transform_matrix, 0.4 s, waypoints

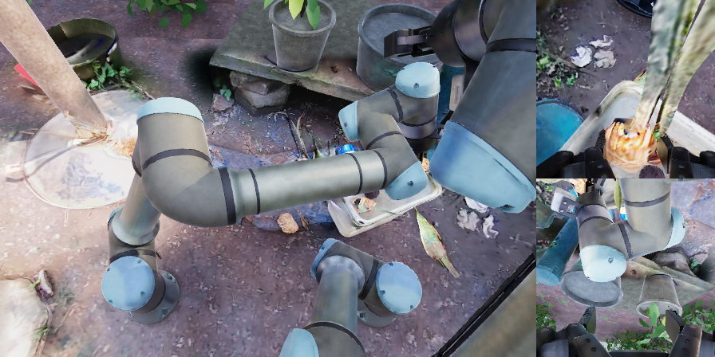R 258 -231 683, 71 -6 -70, -4 99 -13, 73. L 292 -405 289, -7 -40 -92, -87 48 -14, 52. Camera -149 1 986, 50 -1 -87, 1 -100 2
right matrix: -0.704 -0.038 0.709 0.258 -0.118 0.991 -0.063 -0.231 -0.700 -0.128 -0.702 0.683; gripper: 0.073
left matrix: -0.497 -0.865 -0.068 0.292 -0.783 0.480 -0.395 -0.405 0.375 -0.143 -0.916 0.289; gripper: 0.052

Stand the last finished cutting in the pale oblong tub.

right matrix: -0.705 -0.038 0.708 0.259 -0.117 0.991 -0.063 -0.231 -0.699 -0.127 -0.703 0.682
left matrix: -0.496 -0.866 -0.068 0.292 -0.784 0.480 -0.393 -0.406 0.373 -0.142 -0.917 0.200; gripper: 0.012
